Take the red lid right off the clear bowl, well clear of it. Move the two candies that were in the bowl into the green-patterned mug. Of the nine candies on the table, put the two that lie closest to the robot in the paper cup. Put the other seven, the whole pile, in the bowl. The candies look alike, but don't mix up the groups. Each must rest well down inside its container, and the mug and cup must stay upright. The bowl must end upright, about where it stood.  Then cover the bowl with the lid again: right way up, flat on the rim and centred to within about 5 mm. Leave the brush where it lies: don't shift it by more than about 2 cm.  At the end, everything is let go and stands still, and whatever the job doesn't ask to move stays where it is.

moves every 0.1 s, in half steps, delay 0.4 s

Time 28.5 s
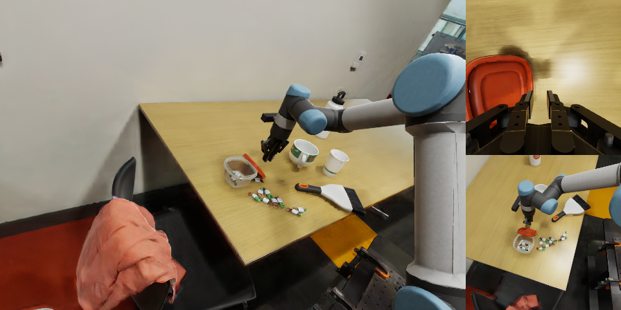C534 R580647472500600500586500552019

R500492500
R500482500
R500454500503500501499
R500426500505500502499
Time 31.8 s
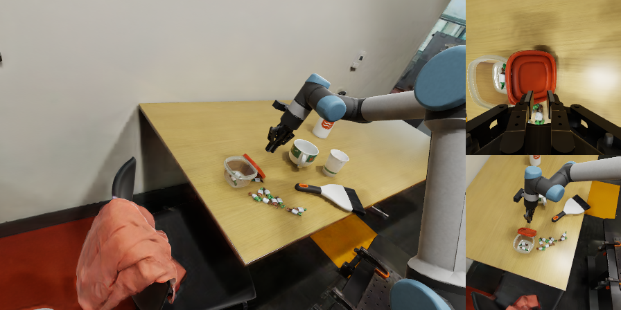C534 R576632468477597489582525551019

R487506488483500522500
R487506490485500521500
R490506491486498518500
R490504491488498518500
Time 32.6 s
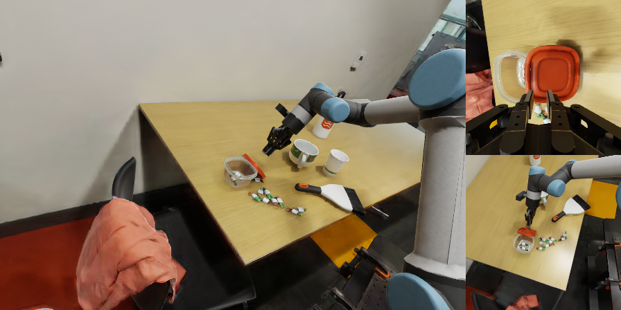C534 R573634464457586473573551545019

R494502496493500509500
R494502496493500509500
R494502496493500509500
R495504498491500510500
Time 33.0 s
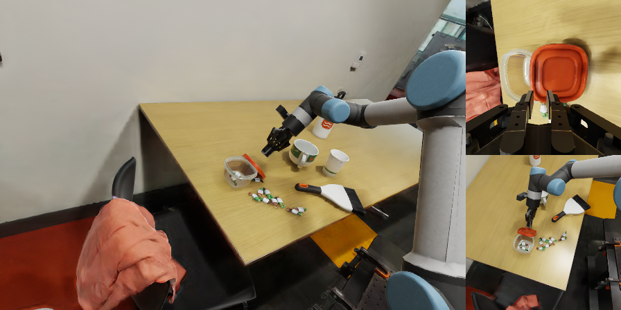C534 R572634463452582469570557543019

R495504498492500512500
R495504498492498512500
R494504496492498512500
R494504496493498509500
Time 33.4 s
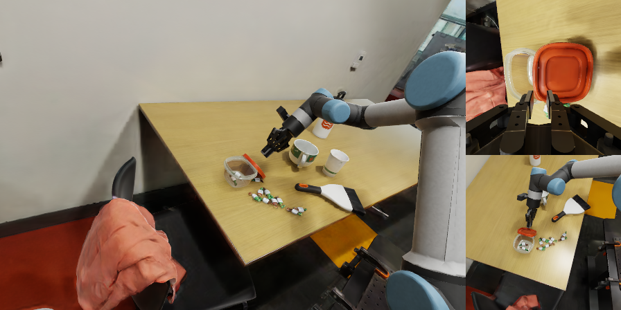C534 R571634462449579466568561541019

R495502498493500509500
R496502500496500506500
hold
hold
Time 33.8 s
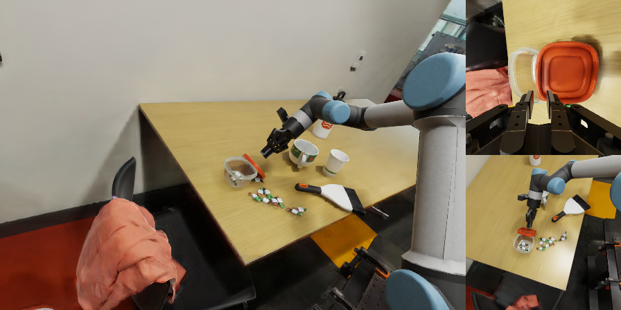C534 R570635461445575463565566539019

hold
hold
hold
hold
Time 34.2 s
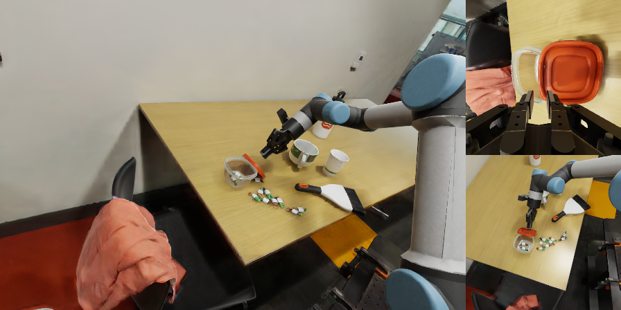C534 R570635460443573462563568537019

hold
hold
R490508502
R482514503
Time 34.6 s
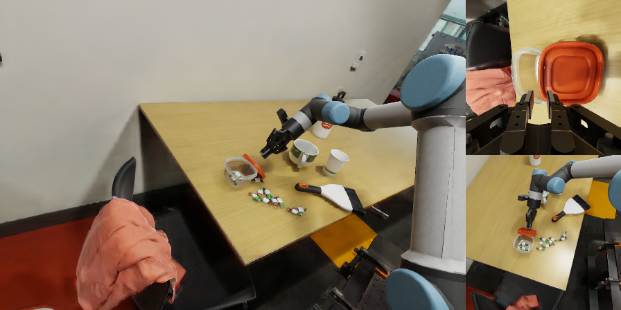C534 R570635461443573462562569537019

R472522507
R466526507
R462528508
R462526508
R465526503
R469524497
R474522493
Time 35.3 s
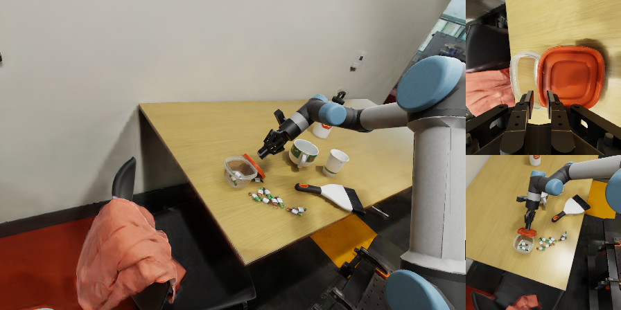C534 R567637462443573462562569537019

R479520491
R484516491
R486514491
R490512491
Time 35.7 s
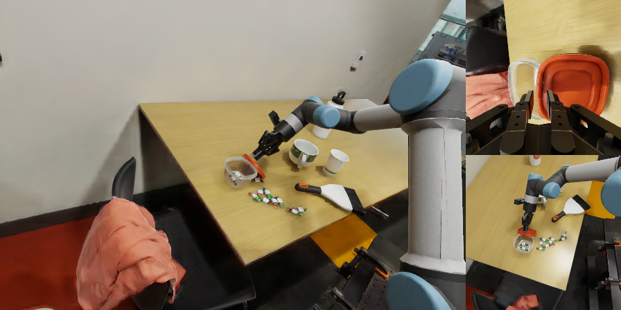C534 R563641462443573462563569537019

R493508492
R495506493
R497504493
R497504493498500501481
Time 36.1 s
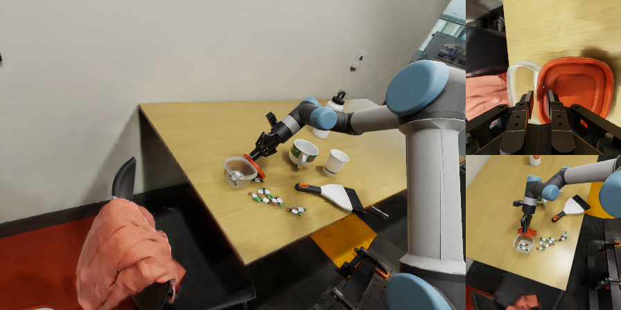C534 R561642462443573462562568538019

R497504493498500501481
R498504494498500501481
R499504496
R499502498499500498493
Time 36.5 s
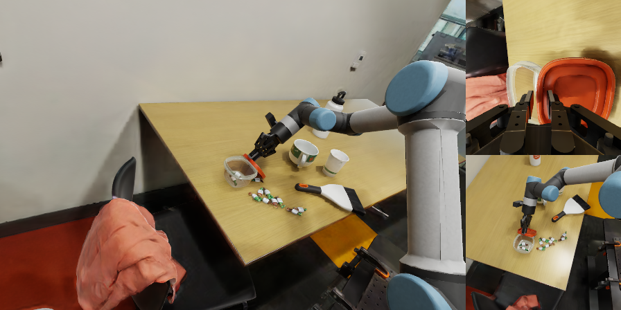C534 R561643462443573462562568538019

R501502497499500498493
R501492497499500498493
R502484499
R503472501509500486493
